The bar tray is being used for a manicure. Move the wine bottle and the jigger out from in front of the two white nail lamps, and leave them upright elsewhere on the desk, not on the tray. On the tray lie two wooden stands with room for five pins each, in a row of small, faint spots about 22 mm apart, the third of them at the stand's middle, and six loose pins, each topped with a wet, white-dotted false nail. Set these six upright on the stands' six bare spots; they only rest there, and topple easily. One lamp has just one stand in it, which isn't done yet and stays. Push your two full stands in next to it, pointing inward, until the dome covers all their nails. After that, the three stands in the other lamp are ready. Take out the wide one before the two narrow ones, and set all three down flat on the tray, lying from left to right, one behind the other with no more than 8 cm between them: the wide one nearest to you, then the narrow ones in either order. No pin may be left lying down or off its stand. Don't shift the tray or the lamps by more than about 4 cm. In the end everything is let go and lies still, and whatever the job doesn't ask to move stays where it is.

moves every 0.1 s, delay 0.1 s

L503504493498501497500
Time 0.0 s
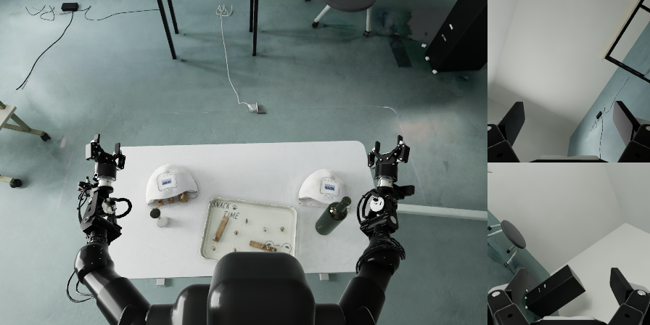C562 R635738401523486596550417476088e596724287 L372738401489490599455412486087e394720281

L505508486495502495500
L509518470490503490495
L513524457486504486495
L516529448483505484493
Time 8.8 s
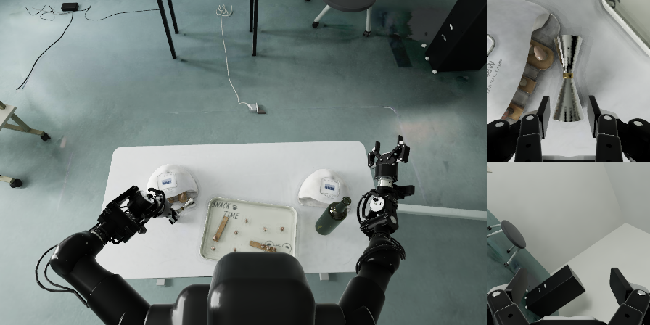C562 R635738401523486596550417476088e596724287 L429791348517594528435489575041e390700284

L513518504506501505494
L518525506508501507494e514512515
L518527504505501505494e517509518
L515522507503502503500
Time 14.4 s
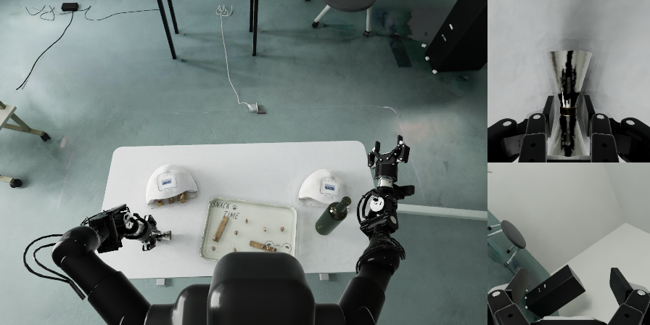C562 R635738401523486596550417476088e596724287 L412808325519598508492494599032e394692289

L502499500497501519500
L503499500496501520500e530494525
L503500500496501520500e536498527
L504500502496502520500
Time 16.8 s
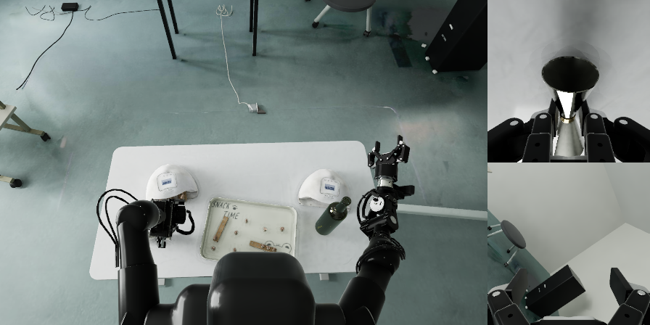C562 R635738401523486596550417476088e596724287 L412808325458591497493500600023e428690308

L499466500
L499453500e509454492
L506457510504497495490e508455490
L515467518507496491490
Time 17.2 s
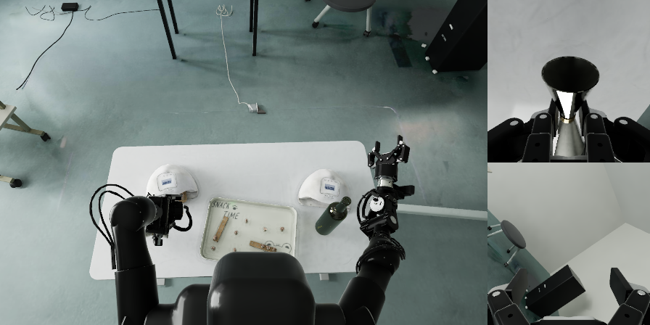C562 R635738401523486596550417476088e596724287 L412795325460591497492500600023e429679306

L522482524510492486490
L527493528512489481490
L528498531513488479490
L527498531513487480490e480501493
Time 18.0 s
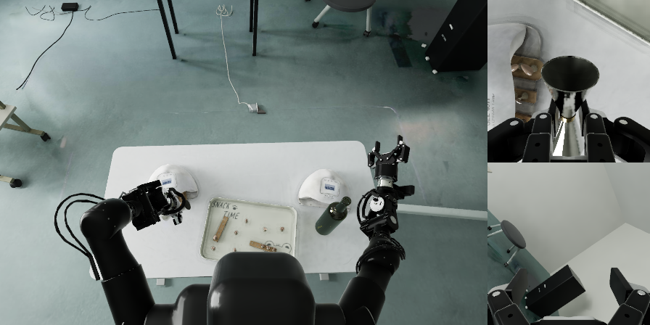C562 R635738401523486596550417476088e596724287 L438787349512595528457479588023e415675300

L525500529512488480490
L526500530512488480490
L525501528512488480490
L526501529512488480490
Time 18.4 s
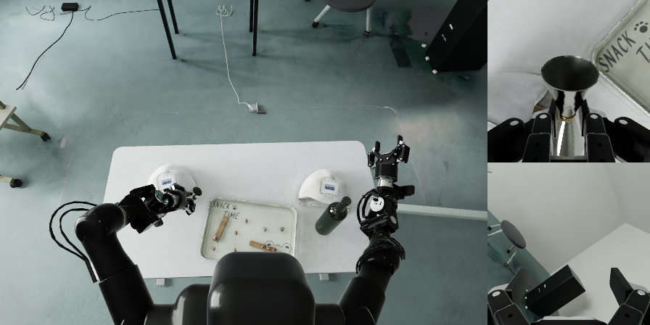C562 R635738401523486596550417476088e596724287 L449786361530584546439480577023e410682300

L526502529511488480490
L527502530511489480490
L528503532512489480490e505545503
L527505534512489480490e511550502
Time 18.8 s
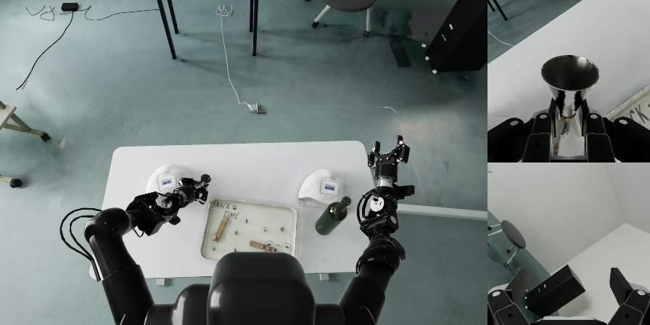C562 R635738401523486596550417476088e596724287 L462784377544558568421489560023e411698301

L521514528509491484490
L518521523506494487490
L513521512503497493490
L506519502
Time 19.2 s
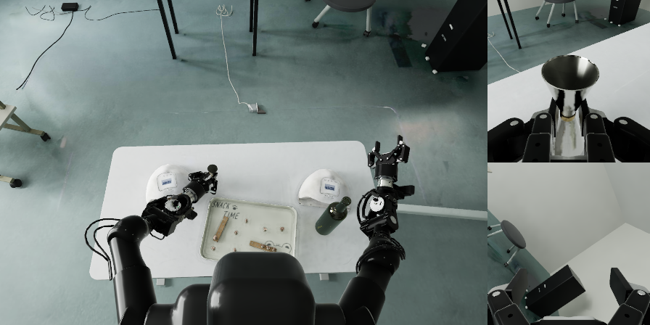C562 R635738401523486596550417476088e596724287 L468789388546542578414499551023e417714301

L503510499
L501503500
hold
hold
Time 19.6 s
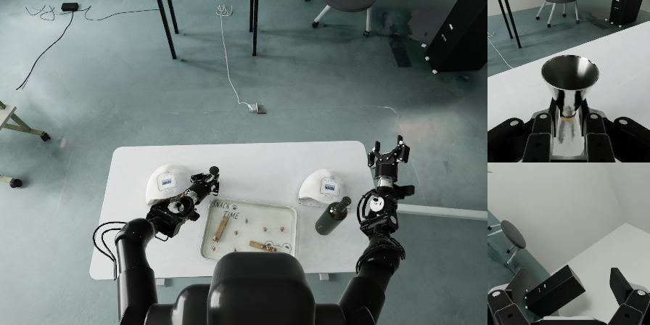C562 R635738401523486596550417476088e596724287 L469792388546543578414499551023e419718301

hold
L501503500500500497490
L501507501500500496490
L500510500
L501509499500500498490
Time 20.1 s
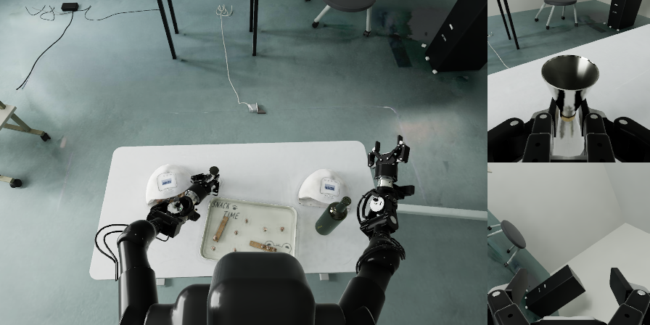C562 R635738401523486596550417476088e596724287 L469793388547541578414502551023e420720300

L501505499
L500503499
L500501500500500500531
L500501500500500500531
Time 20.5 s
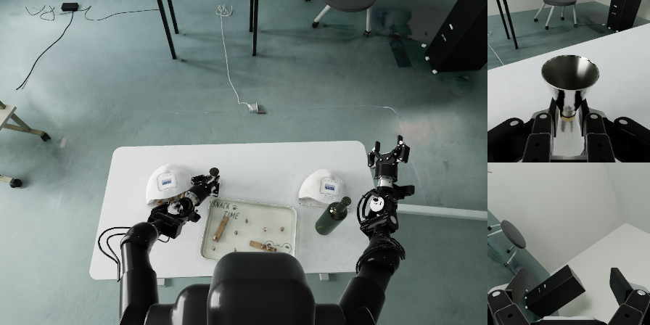C562 R635738401523486596550417476088e596724287 L469795388548540578414503551026e421723299

L500501500500500500525
L500500500500500500507
hold
hold
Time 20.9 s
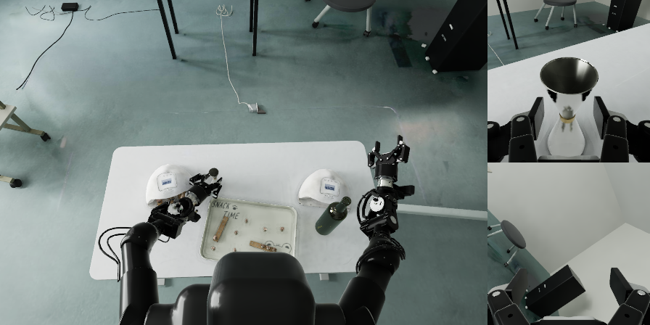C562 R635738401523486596550417476088e598724284 L469795388548540578414503551053e420722299

hold
R498500493499499502500 L497497495
R496500485497497505500 L494495490
R495501468495494508500 L484489479
R494500457493492511500 L478485471
R491501445491490513493 L474486464498502502500
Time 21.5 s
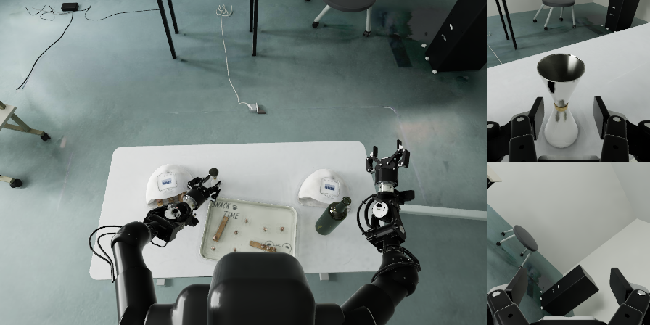C562 R630738391516494598563424485088e609721269 L466792379548540578414503552053e413716298

R490501438490488515493 L475488460497504504500
R486503435488488515492 L474493453494508508492
R484503436488488515500 L476498446491512511492
R477504438488487516494 L475499444490513512489e470465478
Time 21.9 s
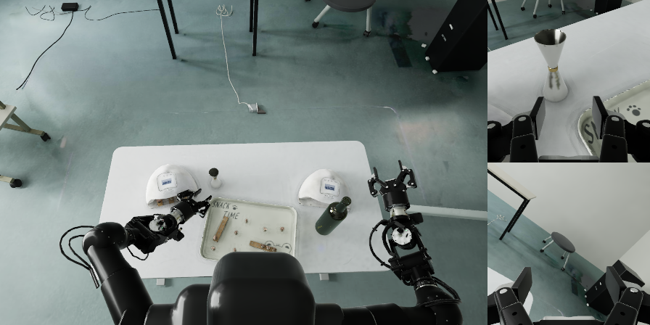C562 R624738370501507600580440503080e619708250 L459790362552550569420500560049e402705295

R474505440487487516500 L477498444490513511493e472468476
R468506443487487515494 L475499447490512510490
R465506446487487514500 L477499449491512510493
R460507449487487515495 L482498459493510509493
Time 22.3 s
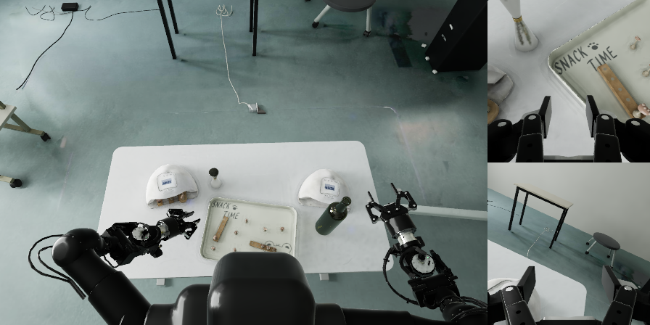C562 R611737347479517596590466526073e620683242 L451791338555568549435499576036e393693287

R457505453487487515500 L486498467494508507500
R459502463490489513500 L491498479496505505500
R463500471492491511500 L494499487498503503500
R474500481495494508500 L497499494
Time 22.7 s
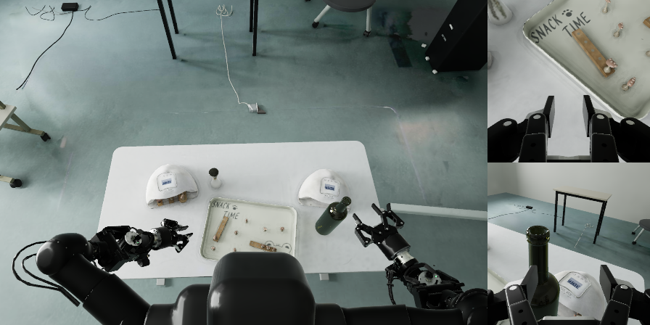C562 R594739329459525588589492544069e615668247 L446791325553576538443499582031e390686283

R484499488497496505500e500499493 L497500497
R493498495499498502500e501501492
R495495502
R498497502
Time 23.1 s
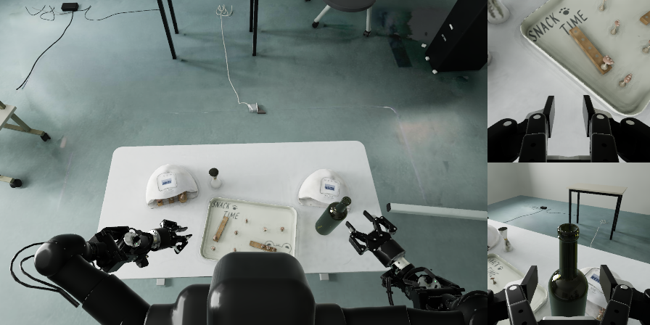C562 R589739325453526584587499549069e614667246 L445790325553576537444499583031e389685282

hold
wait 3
R497502504500500501494
R495503508500500500494
R490505517500500500490
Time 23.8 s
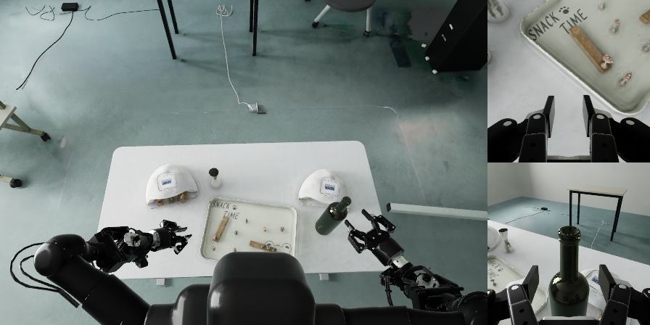C562 R588739326453526584587499549066e615668246 L445791324553576537444499583031e389685282

R486507523500500501493
R485506524501500501491
R487506523501501501494
R491503517501501501495
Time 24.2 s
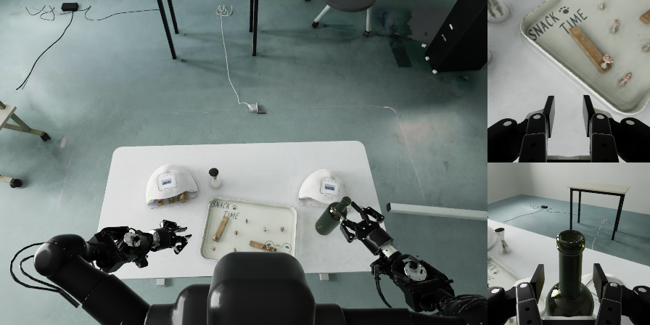C562 R583743334453527584587499549055e618676243 L445791324553576537444499583031e389685282

R494500511
R498500506501500501482
R500499503501500500483
R501500501500500500466
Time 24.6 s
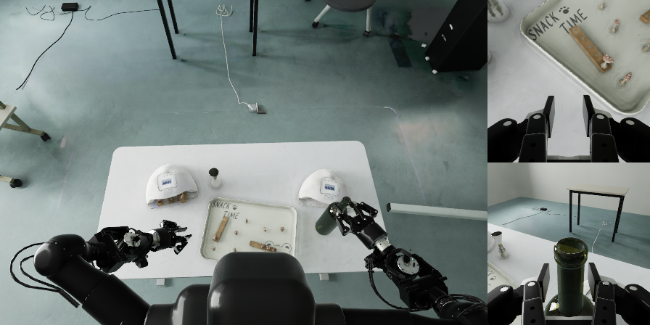C562 R580743338453526584587500549041e620682242 L445791324553576537444499583031e389685282

R500500501500500500474
R500500501500500500483
R501500500500500500483
R501500500500500500483
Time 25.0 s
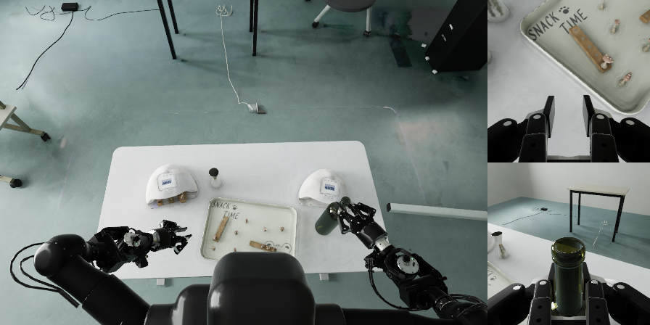C562 R580743338452526584587500549028e620682242 L445791324553576537444499583031e389685282

hold
R500493500
R500486500
R491474504
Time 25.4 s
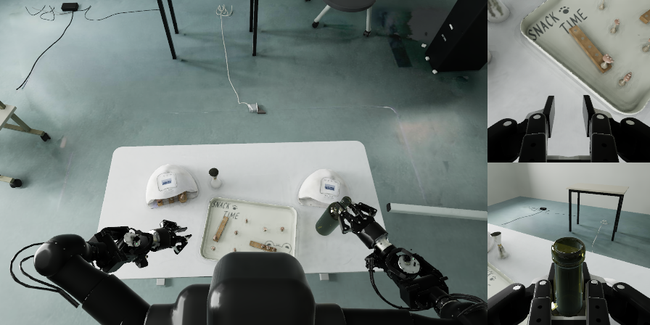C562 R581741338453526584587500549028e619680243 L445791324553576537444499583031e389685282

R485468508
R471475518
R460488525
R452492529502499502490
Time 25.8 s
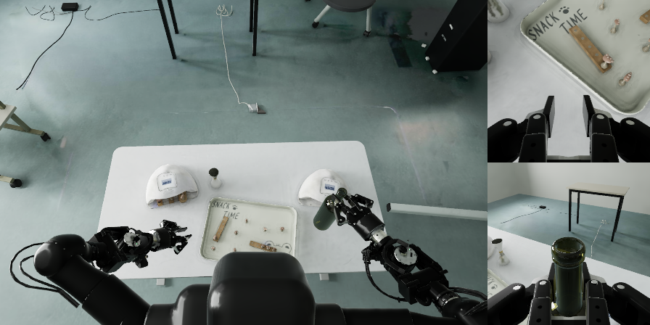C562 R574734344454529584587498548028e619679244 L445791324553576537444499583031e389685282

R450493530503499504490
R449490534503498504490
R448489535503498504490
R454488541503499503490
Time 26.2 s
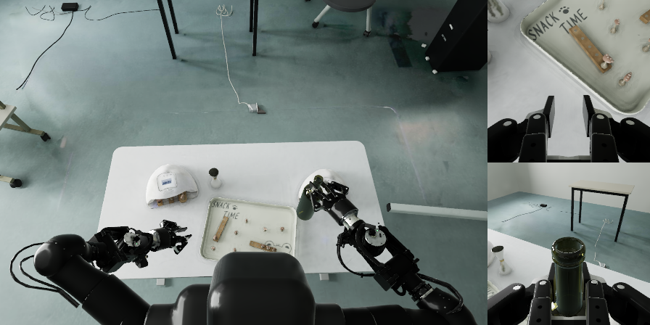C562 R555736358454529584588498548028e619707253 L445791324553576537444499583031e389685282

R457490543502498503490
R465490548503499503490
R472491550503499502490
R480493552
